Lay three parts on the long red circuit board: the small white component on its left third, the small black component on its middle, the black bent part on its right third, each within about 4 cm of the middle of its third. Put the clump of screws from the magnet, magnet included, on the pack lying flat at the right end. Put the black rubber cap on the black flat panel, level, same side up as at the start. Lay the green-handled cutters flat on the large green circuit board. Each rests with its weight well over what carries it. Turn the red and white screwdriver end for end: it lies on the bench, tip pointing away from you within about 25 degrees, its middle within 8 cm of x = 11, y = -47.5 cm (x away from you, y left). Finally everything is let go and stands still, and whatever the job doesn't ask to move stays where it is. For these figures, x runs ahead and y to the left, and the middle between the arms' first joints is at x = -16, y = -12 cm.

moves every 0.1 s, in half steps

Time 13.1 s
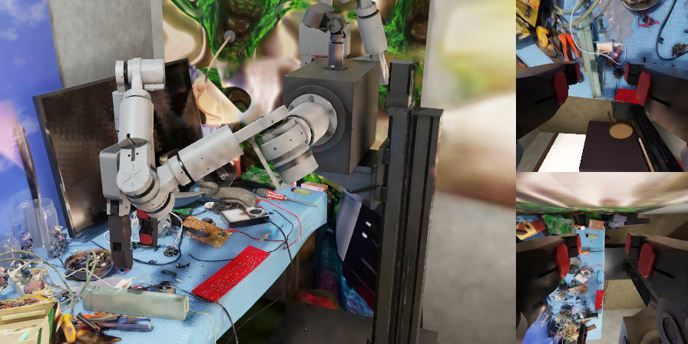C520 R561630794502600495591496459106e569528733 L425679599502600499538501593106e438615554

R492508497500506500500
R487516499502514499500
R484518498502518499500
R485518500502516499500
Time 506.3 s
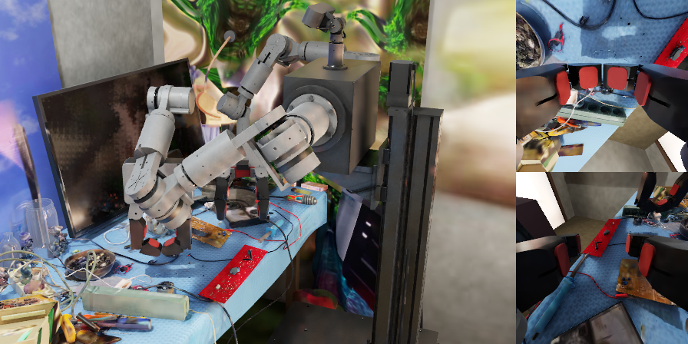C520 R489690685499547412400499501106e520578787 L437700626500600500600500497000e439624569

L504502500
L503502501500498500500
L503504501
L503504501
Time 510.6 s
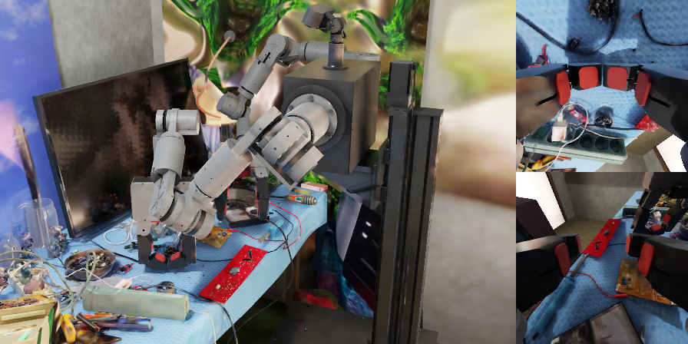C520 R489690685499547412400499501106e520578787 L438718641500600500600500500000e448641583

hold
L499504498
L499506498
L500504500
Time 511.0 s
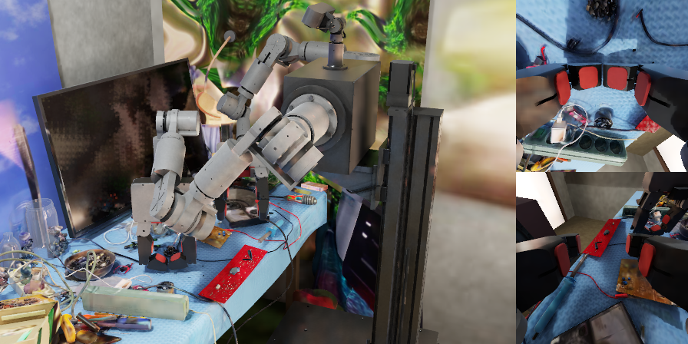C520 R489690685499547412400499501106e520578787 L438719641500600500600500499000e448642583

L500504500
L500506500
L500504500e509510505
Le507508506
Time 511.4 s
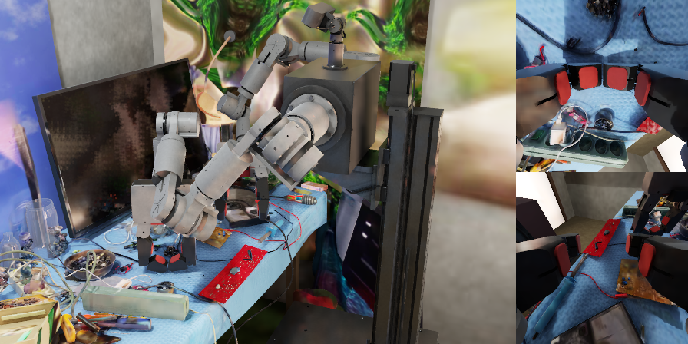C520 R489690685499547412400499501106e520578787 L438720641500600500600500500000e449642583

hold
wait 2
L500502500
L500504500
hold
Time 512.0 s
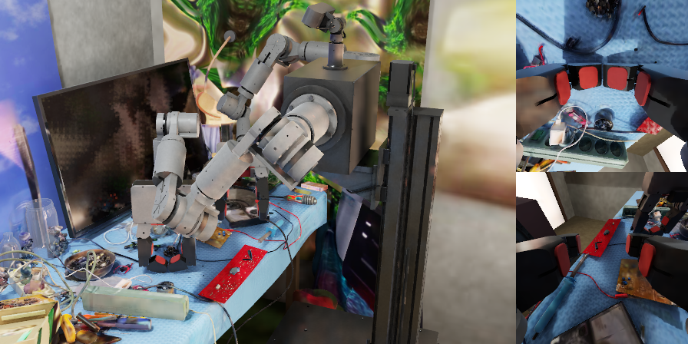C520 R489690685499547412400499501106e520578787 L438720641500600500600500499000e449643583

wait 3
L500502500
L500504500
hold
hold
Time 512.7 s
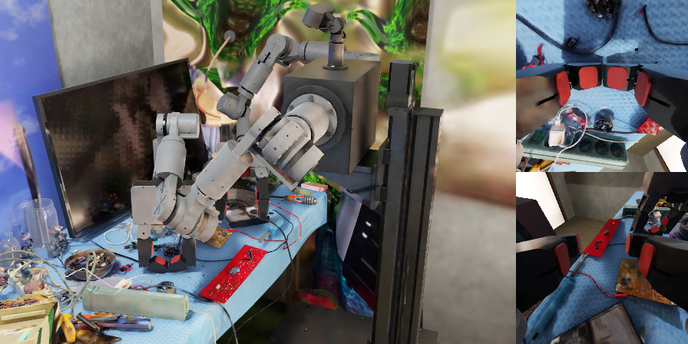C520 R489690685499547412400499501106e520578787 L438721641500600500600500500000e449643583

hold
hold
hold
hold
hold
L500502500
L500504500
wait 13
L498502494499502498500
L493502488500506500500
L490500487500508500500
L489502485500508500500
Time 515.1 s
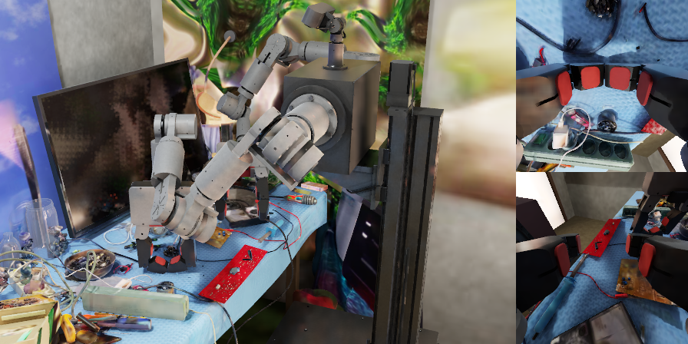C520 R489690685499547412400499501106e520578787 L437721641500600501600500495000e449643581

L489502483500508500500
L500500500500500500500
L500500500500500500500
L505502502
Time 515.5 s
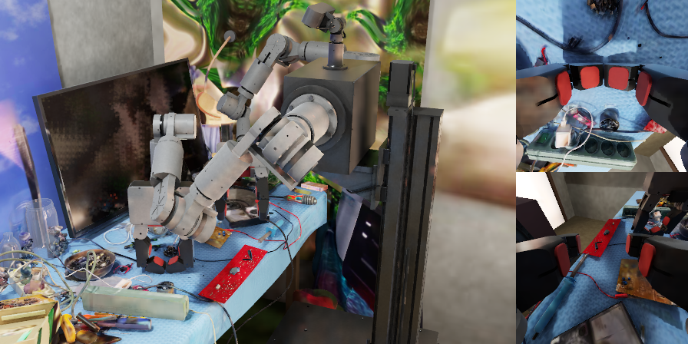C520 R489690685499547412400499501106e520578787 L436721640500600501600500493000e449643581

L511502511
L508500510
hold
hold
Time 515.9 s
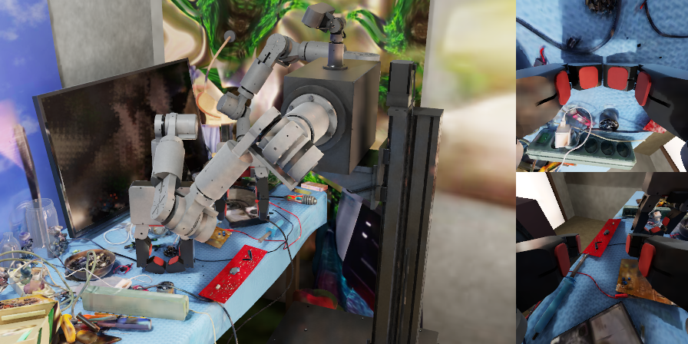C520 R489690685499547412400499501106e520578787 L436721640500600500600500494000e449643581

hold
hold
hold
L502492499500502500500
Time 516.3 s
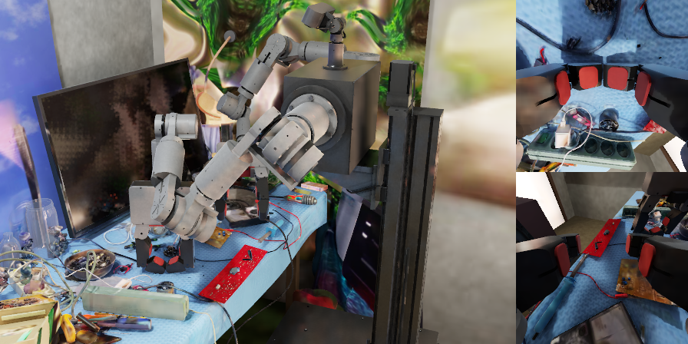C520 R489690685499547412400499501106e520578787 L436721640500600500600500494000e449643581

L500484500500506500500
L497478497500508500500
L494472496500508500500
L497482497
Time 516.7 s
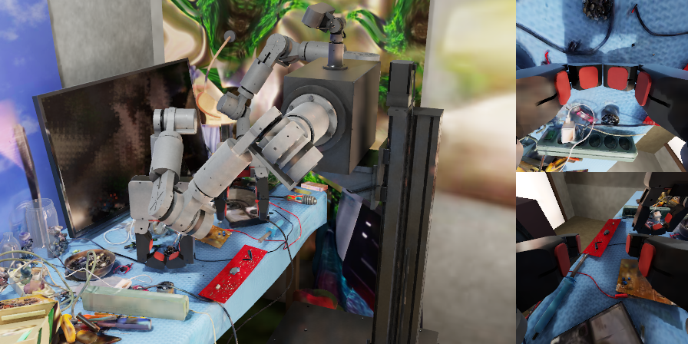C520 R489690685499547412400499501106e520578787 L437717640500600501599500488000e447640582

L496486495500504500500
L490480491500508500500
L489476489498508501500
L489474489498508501500
